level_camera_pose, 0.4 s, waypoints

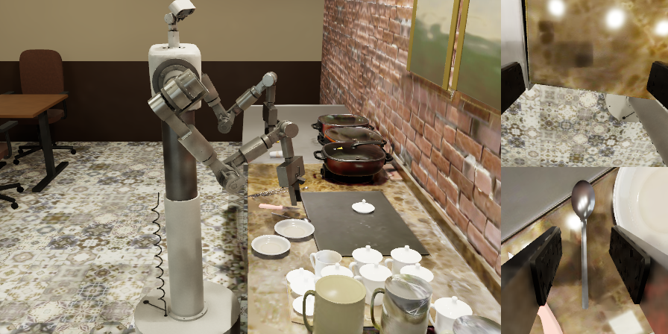R 191 833 1873, 18 98 -10, -49 0 -87, 36. L 96 735 2468, -3 100 0, 16 0 -99, 94. Base. Head -25 49. Camera 922, 0 34 94, 100 0 0
R548708718518598490451500413036 L524684867497600500516500401094 B500500500 E500500

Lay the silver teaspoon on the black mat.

R547711719518598490451500413024
